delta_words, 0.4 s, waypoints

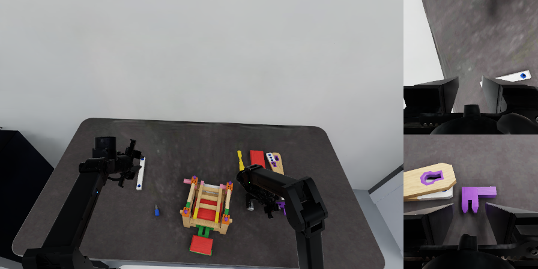R 338 867 369, 71 70 -8, -10 -1 -99, 44. L -222 688 456, 35 74 58, -29 67 -68, 33. Camera 886, 1 75 66, 100 -2 0

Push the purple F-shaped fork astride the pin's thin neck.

R right 4 down 6 away 2 tipaway 1 close 44 L right 0 tipright 1 open 1
